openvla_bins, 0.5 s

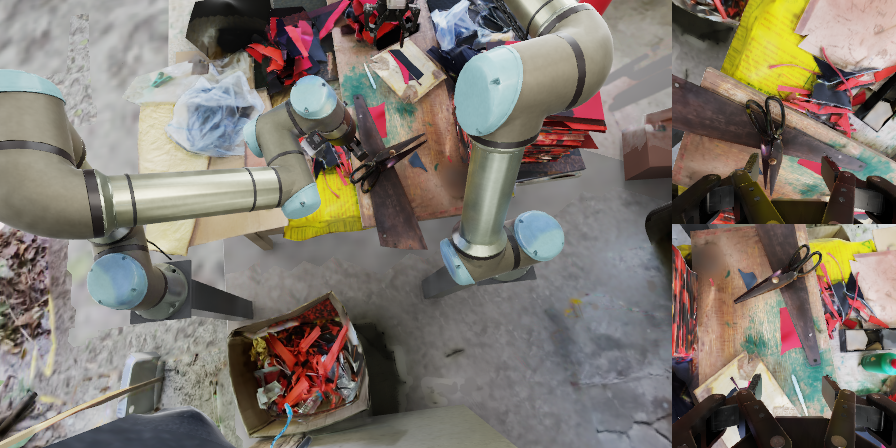R 141 -492 1011, 1 52 85, -100 -1 1, 67. L 46 -207 968, 29 7 95, -58 -78 24, 69. Camera 1043, -1 -28 -96

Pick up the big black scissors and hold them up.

125 130 124 127 130 131 194 172 137 202 127 128 131 199
